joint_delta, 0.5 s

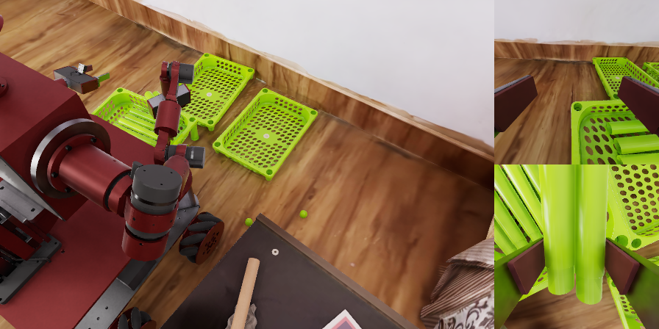R joints 147 -116 -103 -40 5 91 -37, 491 64 192, 8 19 -98, 92 -39 0, 56. L joints -65 -92 104 -131 25 37 -17, 475 429 271, 94 1 -33, 2 -100 1, 92. Camera -158 -702 1229, 48 30 -82, 53 -85 0

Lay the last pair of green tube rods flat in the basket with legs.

R489477469631559312230459
